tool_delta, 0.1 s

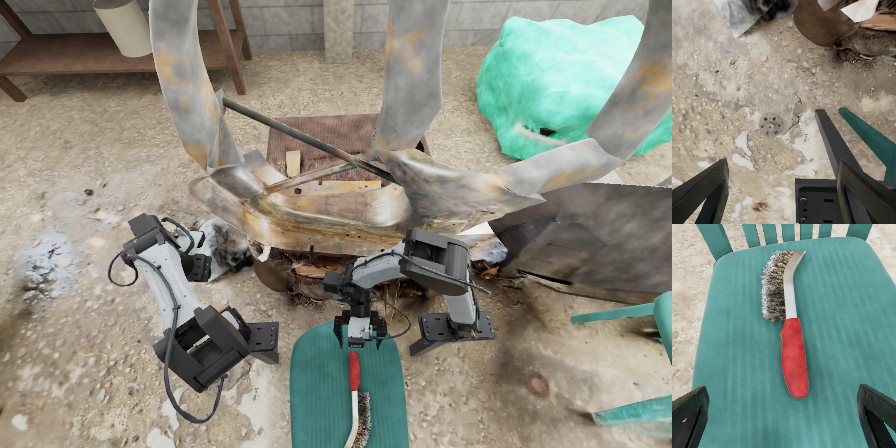R 68 875 132, 0 66 -75, -100 5 4, 98. L -384 737 289, -10 98 16, 100 10 0, 71. Camera 1379, 0 86 52, 100 0 0

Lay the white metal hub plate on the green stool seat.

R511501540505517490500 L485466522505495472501
